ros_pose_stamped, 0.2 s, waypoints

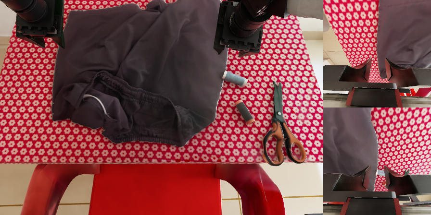R 411 -183 53, 42 -10 -90, -20 -98 1, 44. L 446 251 53, 32 -3 -95, -8 -100 1, 45. Camera 44 7 552, 40 -3 -92, -4 -100 2
right_pose: {position: {x: 0.4111, y: -0.1828, z: 0.0531}, orientation: {x: 0.970, y: -0.097, z: 0.221, w: 0.028}}
right_gripper: {position: 0.0443}
left_pose: {position: {x: 0.4461, y: 0.2508, z: 0.0530}, orientation: {x: 0.986, y: -0.039, z: 0.163, w: 0.011}}
left_gripper: {position: 0.0452}

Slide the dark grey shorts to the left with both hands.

right_pose: {position: {x: 0.4183, y: -0.1764, z: 0.0495}, orientation: {x: 0.966, y: -0.108, z: 0.231, w: 0.035}}
right_gripper: {position: 0.0437}
left_pose: {position: {x: 0.4531, y: 0.2459, z: 0.0478}, orientation: {x: 0.985, y: -0.035, z: 0.168, w: 0.005}}
left_gripper: {position: 0.0440}
